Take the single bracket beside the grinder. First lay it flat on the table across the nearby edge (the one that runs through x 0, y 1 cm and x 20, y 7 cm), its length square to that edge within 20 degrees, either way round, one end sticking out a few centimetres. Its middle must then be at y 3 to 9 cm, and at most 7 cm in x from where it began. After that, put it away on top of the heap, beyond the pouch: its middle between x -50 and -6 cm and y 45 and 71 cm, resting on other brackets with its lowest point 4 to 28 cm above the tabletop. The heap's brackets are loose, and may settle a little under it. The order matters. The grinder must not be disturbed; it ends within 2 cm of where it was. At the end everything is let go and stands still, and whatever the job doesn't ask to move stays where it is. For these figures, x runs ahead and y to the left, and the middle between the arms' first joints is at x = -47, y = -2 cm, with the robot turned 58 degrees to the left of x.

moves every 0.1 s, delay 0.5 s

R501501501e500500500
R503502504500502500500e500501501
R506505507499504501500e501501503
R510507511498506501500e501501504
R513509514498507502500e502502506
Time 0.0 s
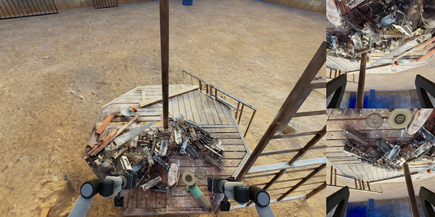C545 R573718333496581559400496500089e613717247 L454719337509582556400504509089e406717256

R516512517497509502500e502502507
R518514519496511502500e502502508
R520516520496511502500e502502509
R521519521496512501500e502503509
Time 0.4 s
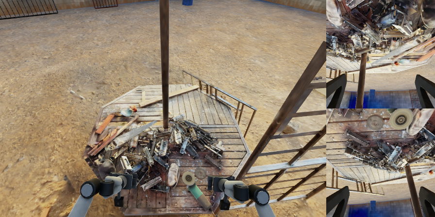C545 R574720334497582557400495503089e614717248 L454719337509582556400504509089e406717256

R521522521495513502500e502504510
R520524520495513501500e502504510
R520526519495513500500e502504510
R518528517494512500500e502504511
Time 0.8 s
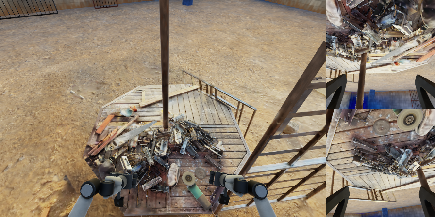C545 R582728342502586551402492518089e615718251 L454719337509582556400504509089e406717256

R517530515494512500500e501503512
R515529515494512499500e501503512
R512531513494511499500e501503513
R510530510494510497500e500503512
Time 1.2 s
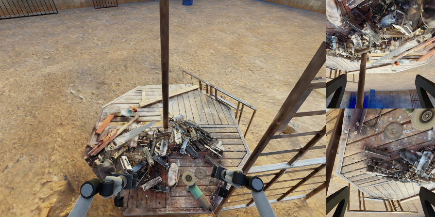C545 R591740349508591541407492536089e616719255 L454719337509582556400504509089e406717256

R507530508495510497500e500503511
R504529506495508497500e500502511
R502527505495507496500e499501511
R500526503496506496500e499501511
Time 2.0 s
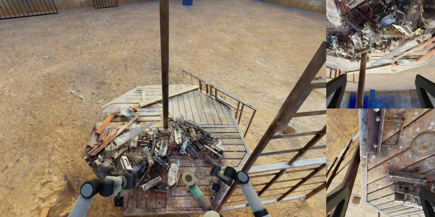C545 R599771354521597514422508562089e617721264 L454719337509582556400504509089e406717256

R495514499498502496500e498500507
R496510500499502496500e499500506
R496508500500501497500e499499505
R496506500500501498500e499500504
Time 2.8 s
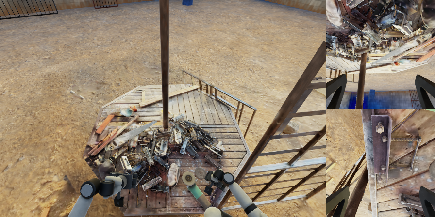C545 R597788351532595500429524566089e616722270 L454719337509582556400504509089e406717256

R499498503
R499498503
R499498503
R499498502
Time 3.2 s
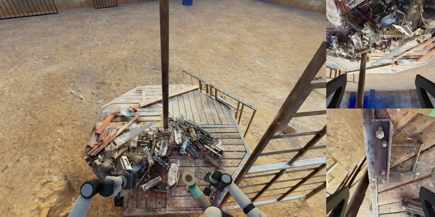C545 R596790350534594498430526566089e616721271 L454719337509582556400504509089e406717256

hold
hold
R502506501499501501460
R504511502497501503460
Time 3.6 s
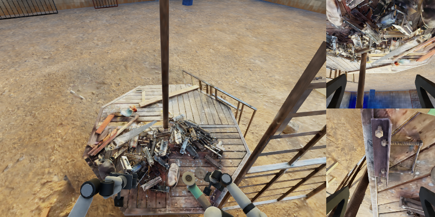C545 R596790350534594499430526567089e616721271 L454719337509582556400504509089e406717256

R506521502494502505467e496500511
R507527504493502507488e494501516
R509528509494503508500
R509528512494504508500
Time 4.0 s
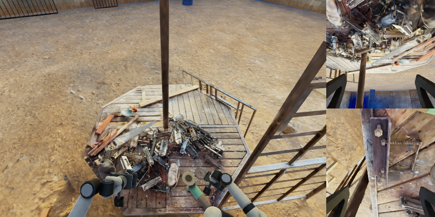C545 R596790351534594499430526567082e616722272 L454719337509582556400504509089e406717256

R503527506495502507500e489507518
R500524502497501506500e493500515
R502517504500500503500
R505515504
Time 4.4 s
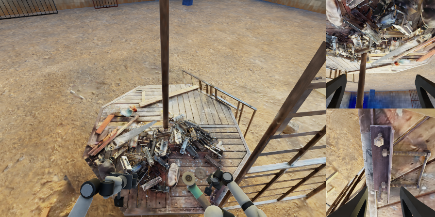C545 R600800350527595488431528567040e614723276 L454719337509582556400504509089e406717256

R499516499
R500515498e497499505
R499510497499499502460e499497504
R500502499500499501460
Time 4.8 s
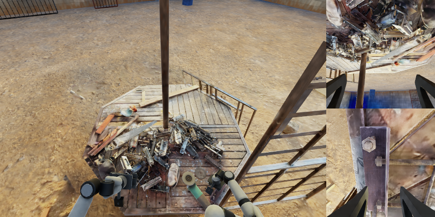C545 R604812351520596481432527568040e610728282 L454719337509582556400504509089e406717256

R501496506502500500475
R501498503
R501498502
R501498502
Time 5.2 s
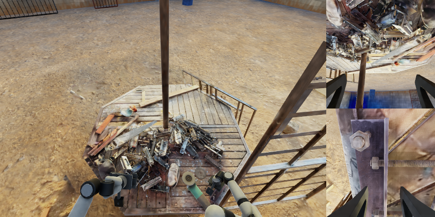C545 R603819349518596480431527567025e609729283 L454719337509582556400504509089e406717256

R500498503
R500499502
R500499502
hold
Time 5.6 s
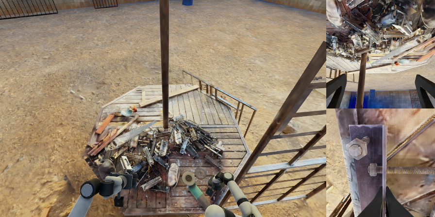C545 R604818350518596481431526567003e609729283 L454719337509582556400504509089e406717256

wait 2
R501494500500497500498
R503490498500494500498
R507486498500488500498
R509484498500484499498
R508487500500482499498
R507492499500481499498
R506496497500481500498e502492503
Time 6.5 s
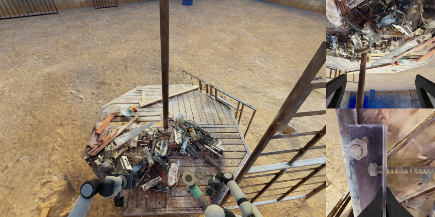C545 R603817350519597482429526565003e609728283 L454719337509582556400504509089e406717256

R507497497499481499498
R506495500500481499498
R504497501500481500498
R502498500500481501498
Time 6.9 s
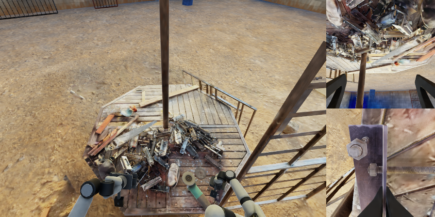C545 R605812350522597488414525544003e611724283 L454719337509582556400504509089e406717256

R504500497500481500498
R501502496499481500498
R501503495499481500498
R502502497499482500498e503496497
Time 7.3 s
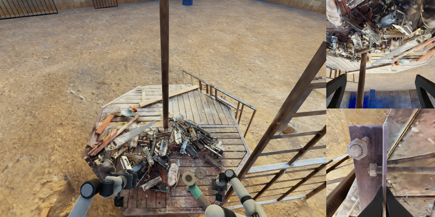C545 R608811349525597493406526522003e611723283 L454719337509582556400504509089e406717256

R501501497499481501498e505486499
R505499497500481500498
R509496502501482499498
R508497502501481498498
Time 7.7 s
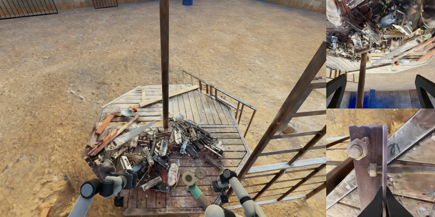C545 R610810349526596502404526491003e611724282 L454719337509582556400504509089e406717256

R506499500500481499498e497447520
R509498502501482499498
R516492511503482497498e480442532
R513490521505486497498e482463525
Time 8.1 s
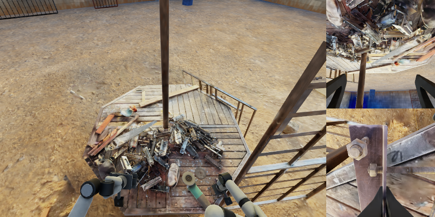C545 R610812347523597508409524465003e612719282 L454719337509582556400504509089e406717256

R507495522505491498498e486483517
R500503514503496500498
R499510502
R502509496
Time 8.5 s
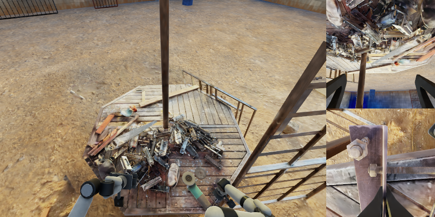C545 R610816341520598510420522444003e611706288 L454719337509582556400504509089e406717256

R504505495e497498503
R503502497e497497503
R502498502
R503498504
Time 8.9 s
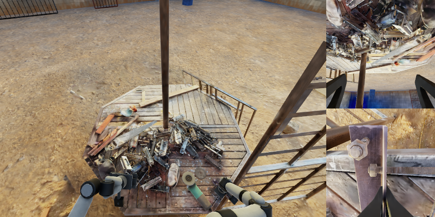C545 R611815348520597517425526439003e607700293 L454719337509582556400504509089e406717256

R504498502
R503498502
R501499501
hold
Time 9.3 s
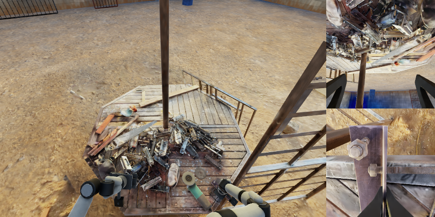C545 R611818346519597515426524438003e606700294 L454719337509582556400504509089e406717256

hold
hold
hold
hold
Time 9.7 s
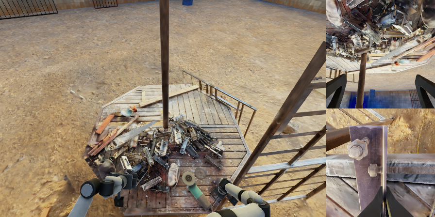C545 R612817347520597515426525438003e606700294 L454719337509582556400504509089e406717256

R500499501500499500538
R499499501500500500538
R497492498500500500529
R495486494499500500508e497481501
R493473491e497470497
R493462496
R490466501
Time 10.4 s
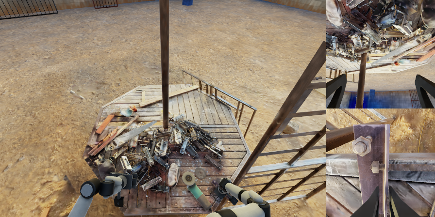C545 R612816348520597516426526438032e606698294 L454719337509582556400504509089e406717256

R497480494
R502495488
R501501490e497495501
R499502494e496496503
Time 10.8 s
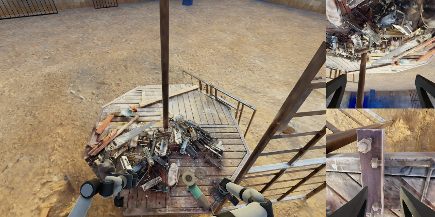C545 R609806347520597516426526438040e605692293 L454719337509582556400504509089e406717256

R498502499
R497502500
R498503498
R499502498
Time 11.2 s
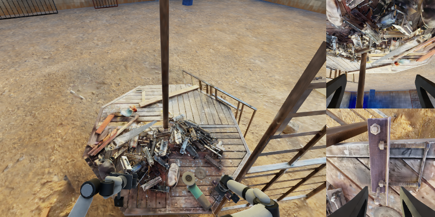C545 R609801346520596517426526438040e606686291 L454719337509582556400504509089e406717256

R499502498
R499502498
R499502498
R499501499
